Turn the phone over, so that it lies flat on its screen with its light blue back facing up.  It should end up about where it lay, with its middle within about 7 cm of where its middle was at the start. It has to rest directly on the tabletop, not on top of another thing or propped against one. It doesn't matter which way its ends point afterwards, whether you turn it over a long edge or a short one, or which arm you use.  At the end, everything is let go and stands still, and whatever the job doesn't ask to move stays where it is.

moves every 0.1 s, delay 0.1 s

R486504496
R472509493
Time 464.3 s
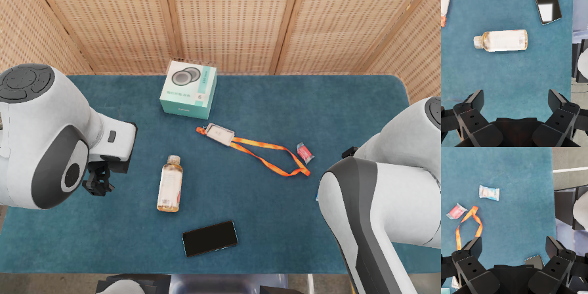C568 R567655282500600495485495401085e552567168 L441655296498600498489498401085e428568180

R471509492
R463513489500499500500
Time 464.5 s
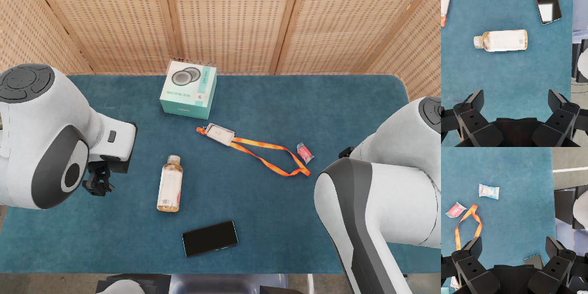C568 R562657282500600494486494401085e552567168 L441655296498600498489498401085e428568180

R459515487501498501500
R457515485502497501500
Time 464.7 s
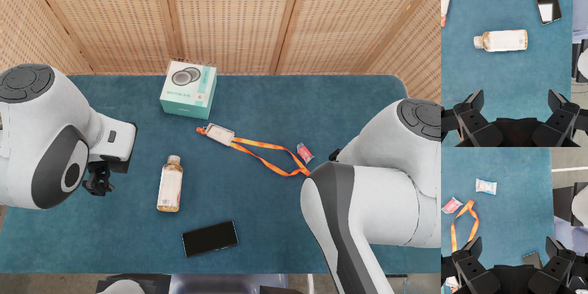C568 R557658280500600493488493401085e552568168 L441655296498600498489498401085e428568180

R454517484503497501500
R454518483503497501500
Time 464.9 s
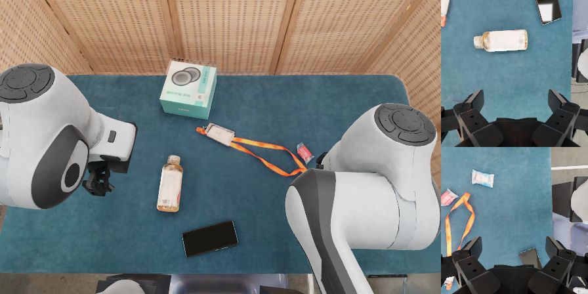C568 R552660279500600493489493401085e553568167 L441655296498600498489498401085e428568180

R454518483504497501500
R454519483503497501500
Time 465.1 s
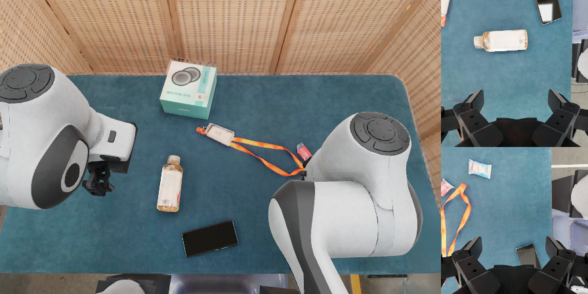C568 R543663277500600494492494400085e554569165 L441655296498600498489498401085e428568180

R454520483503496501500
R455521484503496501500
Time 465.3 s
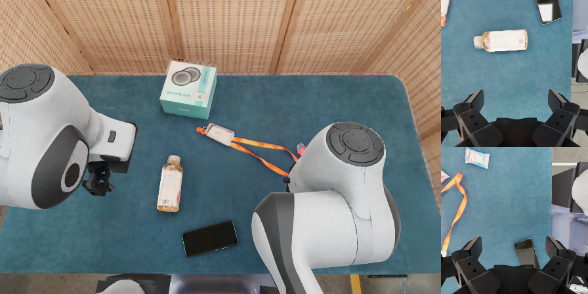C568 R536665275500600494495494400085e555569165 L441655296498600498489498401085e428568180

R456522484503496500500
R457523484503496500500
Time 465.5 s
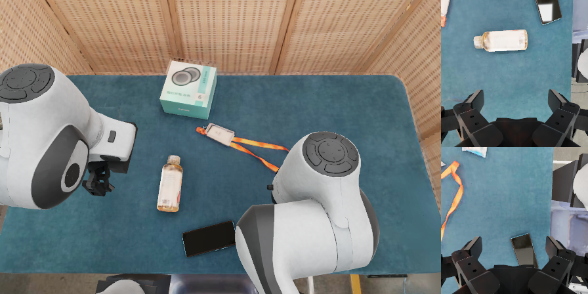C568 R530668273501600496498496400085e556569164 L441655296498600498489498401085e428568180

R457523485502496501500
R457525486502496501500
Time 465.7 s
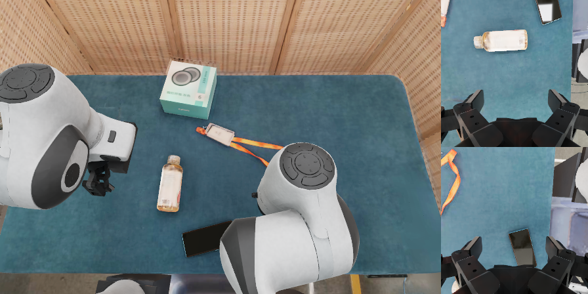C568 R525670272501600497500497400085e556569164 L441655296498600498489498401085e428568180

R457528487501495501500
R457530488500495501500
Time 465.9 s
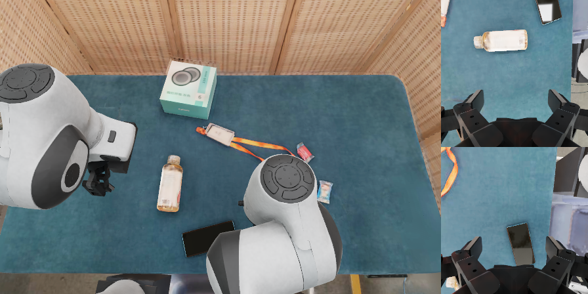C568 R519672270501600499503499400085e557569164 L441655296498600498489498401085e428568180

R457533488499495501500
R457536488498495501500
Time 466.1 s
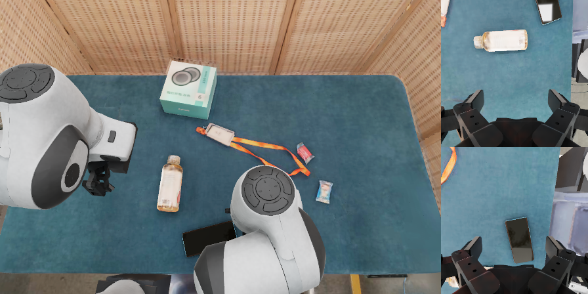C568 R512677268501600500507500400085e557568167 L441655296498600498489498401085e428568180

R457537488498495501500
R458539488498494501500
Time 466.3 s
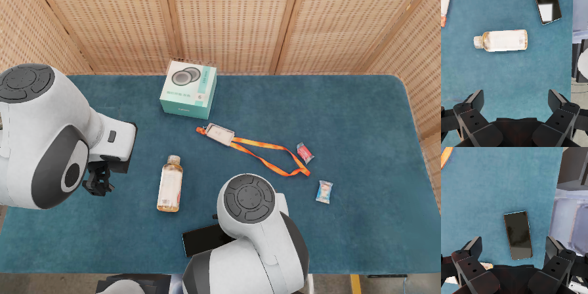C568 R508680267501600500510500401085e556566170 L441655296498600498489498401085e428568180

R459541488498493501500
R460541489498493501500
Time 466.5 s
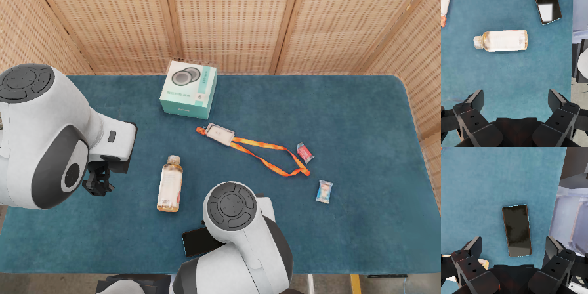C568 R501686265501600501515501401085e554564177 L441655296498600498489498401085e428568180

R462544489498493501500
R464546490498494501500
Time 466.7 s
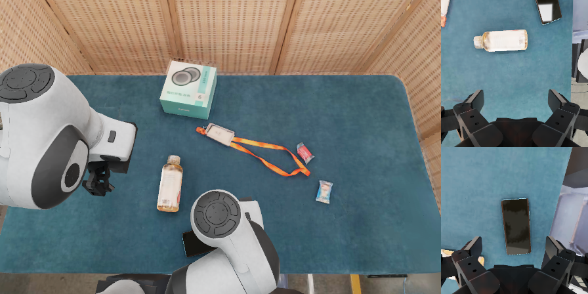C568 R496691264501600502520502402085e551562182 L441655296498600498489498401085e428568180

R465547490498494501500
R472547492497496501500
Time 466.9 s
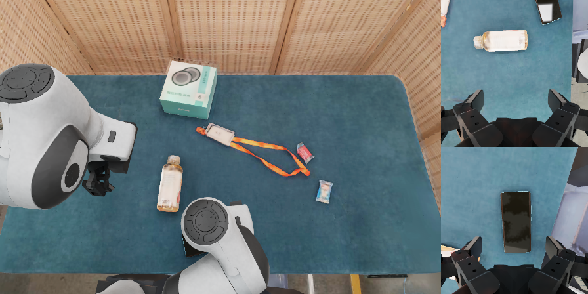C568 R493696263500600503522503402085e549561188 L441655296498600498489498401085e428568180

R479545495497498500500
R485540498497499500500
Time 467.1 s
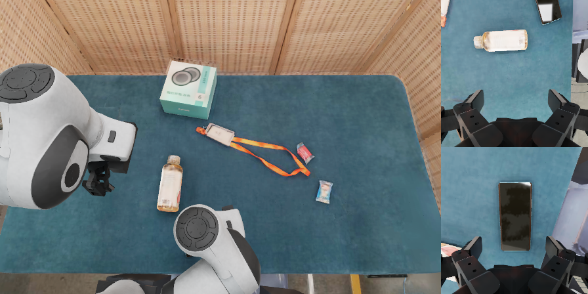C568 R490703261501600503524502403085e545561197 L441655296498600498489498401085e428568180

R489535500497500500500
R490529500497501501500
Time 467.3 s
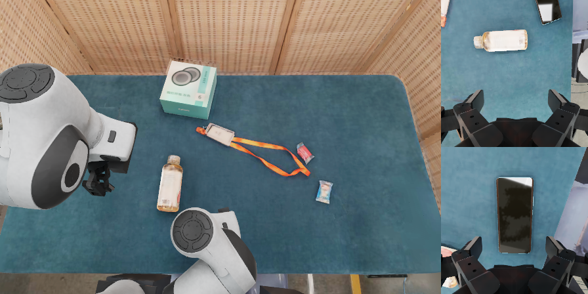C568 R489706261501600502525502403085e543561202 L441655296498600498489498401085e428568180

R490524499
R492517499
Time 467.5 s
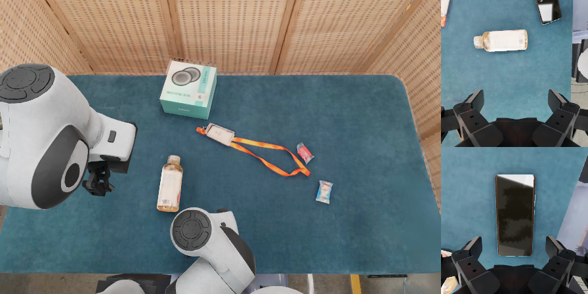C568 R488710261501600501524501403085e542561208 L441655296498600498489498401085e428568180

R493514499
R494513499
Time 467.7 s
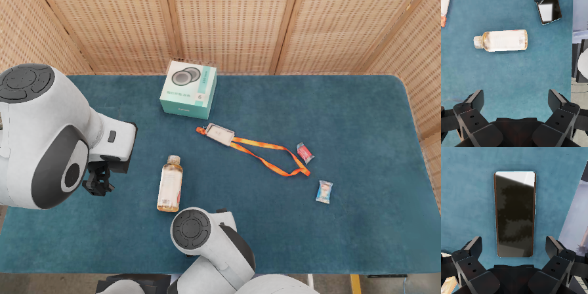C568 R488711261500600501524501403085e541561210 L441655296498600498489498401085e428568180

R495514499
R495515499
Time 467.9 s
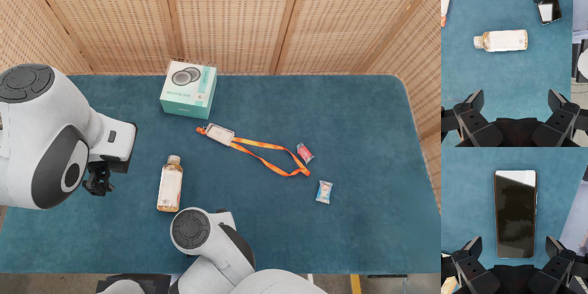C568 R488712262501600502524501403085e541562212 L441655296498600498489498401085e428568180

R495516498
R495514498
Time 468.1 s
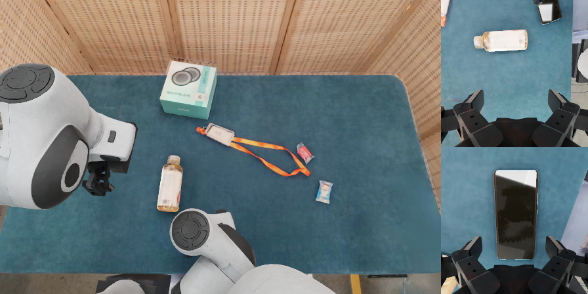C568 R488713262501600502524502403085e541562214 L441655296498600498489498401085e428568180

R496511499
R496508499
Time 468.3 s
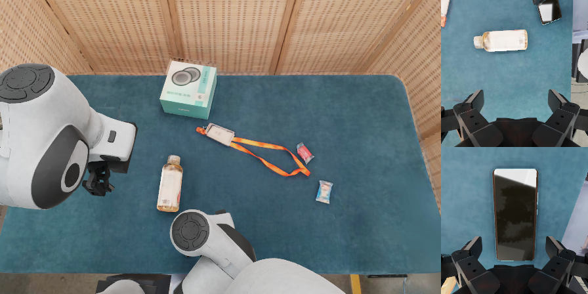C568 R488714261501600501524501403085e540562215 L441655296498600498489498401085e428568180

R496506500
R497506500
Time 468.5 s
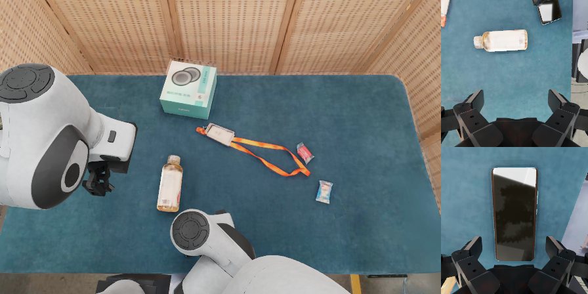C568 R487715261501600501524501403085e540562216 L441655296498600498489498401085e428568180

R497506500
R497506500
R497506500
R497506500
R497506500
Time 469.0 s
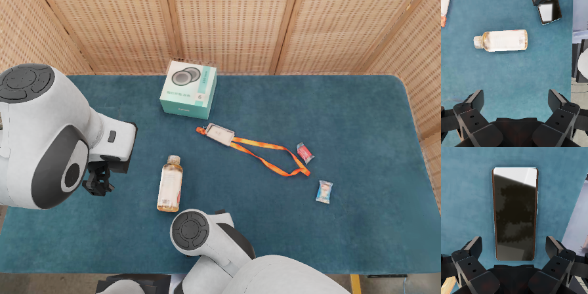C568 R487715261501600501524501403085e540562216 L441655296498600498489498401085e428568180

R497506500
R498505500
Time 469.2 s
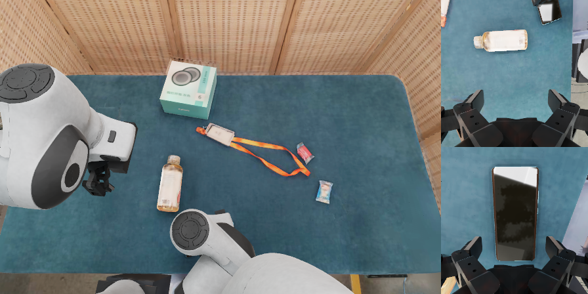C568 R487715261500600501524501403085e540563217 L441655296498600498489498401085e428568180

R499503500
hold
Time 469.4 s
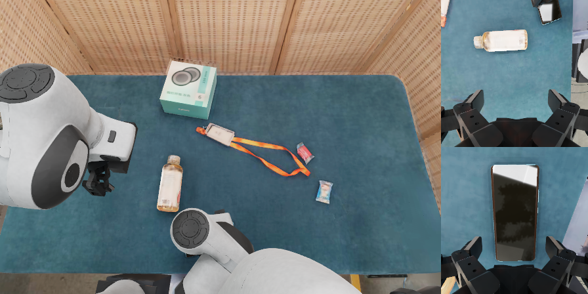C568 R487716261500600500524500403085e540563219 L441655296498600498489498401085e428568180

hold
hold
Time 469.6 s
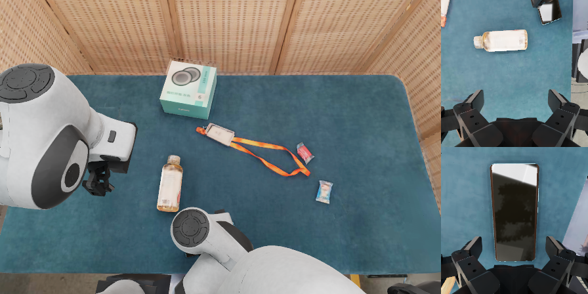C568 R487716261500600500523500403085e540563219 L441655296498600498489498401085e428568180

hold
R500508499
R500515498
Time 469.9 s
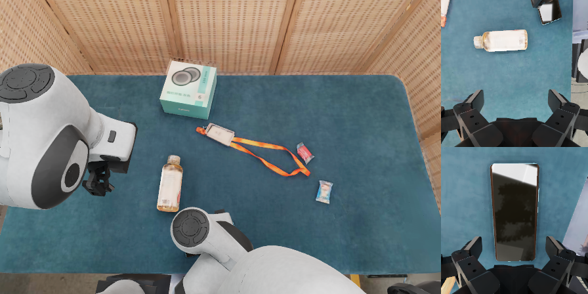C568 R487716261500600500524500403085e540563220 L441655296498600498489498401085e428568180

R500520496
R499520494
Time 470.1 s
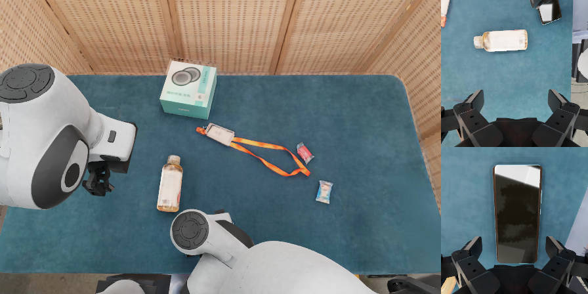C568 R487719262500600502524502403085e540564224 L441655296498600498489498401085e428568180

R497519494
R495515496
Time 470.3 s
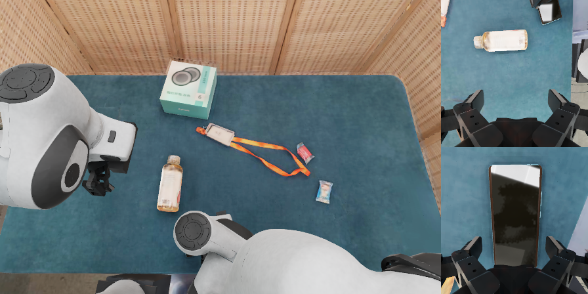C568 R488722261500600500524500403085e539566228 L441655296498600498489498401085e428568180

R495512498
R495510499
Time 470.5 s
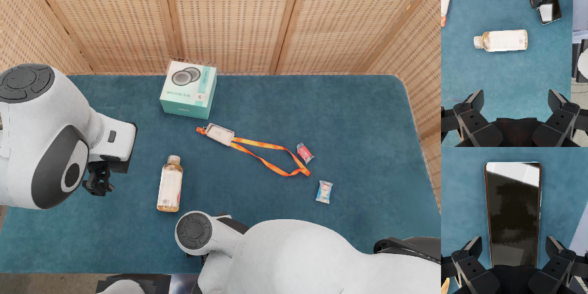C568 R488724261500600500524500403085e538567231 L441655296498600498489498401085e428568180

R496509499
R496509499
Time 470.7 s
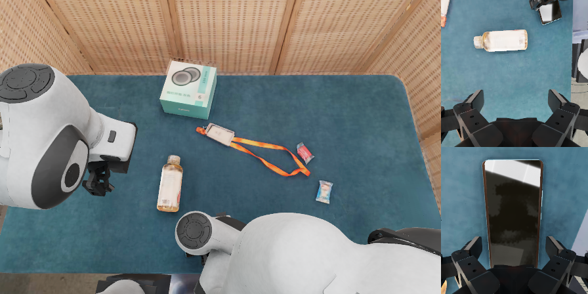C568 R488725261500600500524500403085e538568232 L441655296498600498489498401085e428568180

R496508499
R496505499
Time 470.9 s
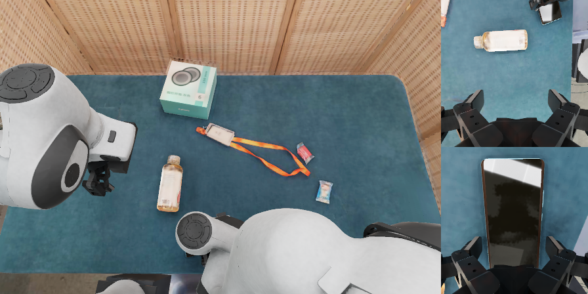C568 R488726261500600500524500403085e537568233 L441655296498600498489498401085e428568180

R496503499
R496500500
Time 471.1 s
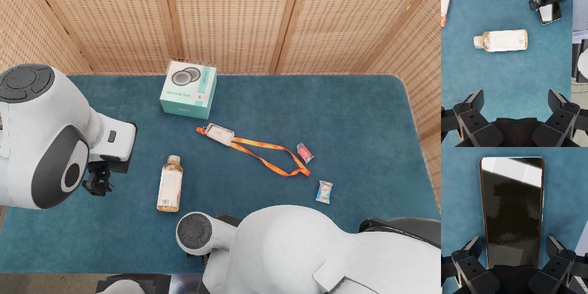C568 R488727260500600499524499403085e537569234 L441655296498600498489498401085e428568180

R496499500
R496499500
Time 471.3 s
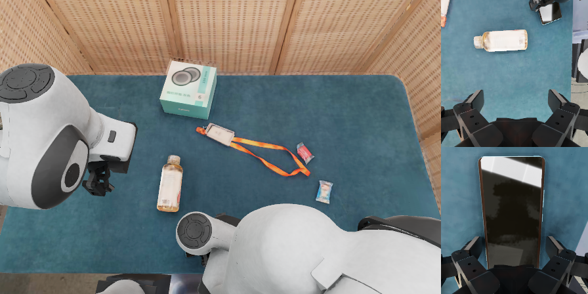C568 R487727261500600499524500403085e536569234 L441655296498600498489498401085e428568180

R496499500
R496499500
R496499500
R497499499
R497499499
hold
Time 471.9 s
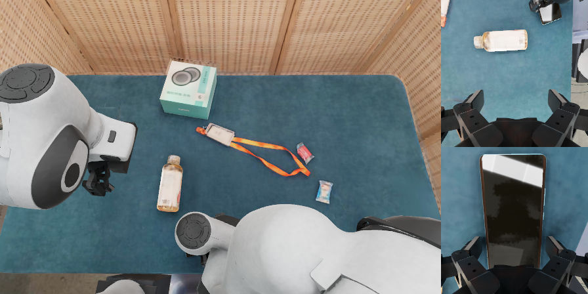C568 R487727260500600500524500403085e536569234 L441655296498600498489498401085e428568180

hold
hold
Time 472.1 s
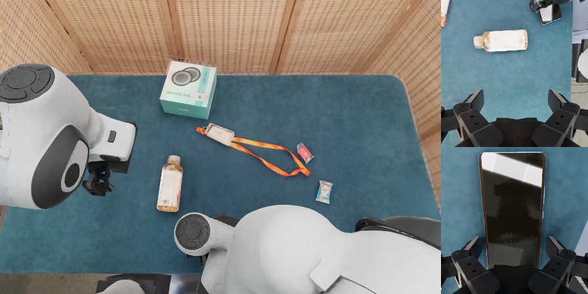C568 R487727260500600500524500403085e536569234 L441655296498600498489498401085e428568180

hold
R500499500500499500460
R500499500500499500460
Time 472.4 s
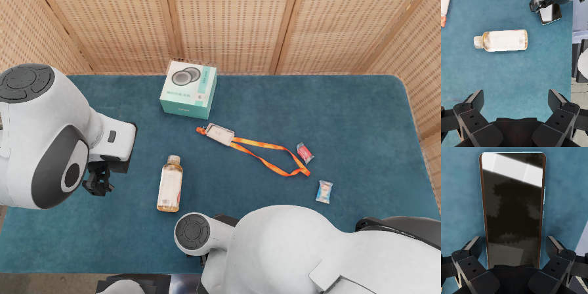C568 R486727260500600500524500403078e536569234 L441655296498600498489498401085e428568180

R500500500500499500460
R501500500500499499460
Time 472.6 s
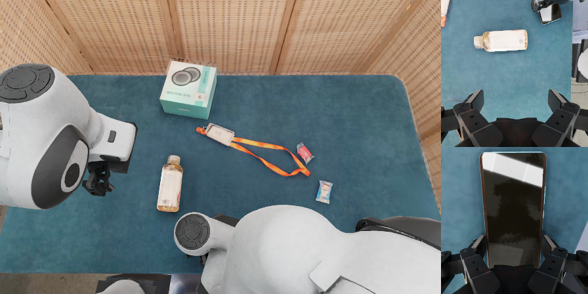C568 R486727260500600500524500403072e536569234 L441655296498600498489498401085e428568180

R501500500500499499460
R501500500500499499460
